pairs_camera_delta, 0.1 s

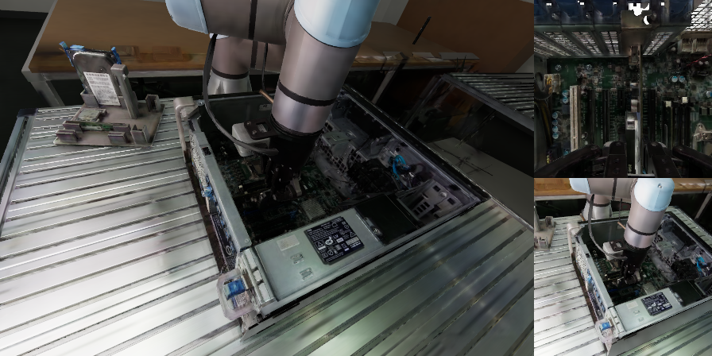R 9 33 423, -20 66 72, -41 -73 55, 15. Camera 415, 15 -65 -74

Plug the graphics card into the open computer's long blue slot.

position x=-1 y=+1 z=+1 rotation rx=+0.3 ry=+0.7 rz=-0.5 grip=-15
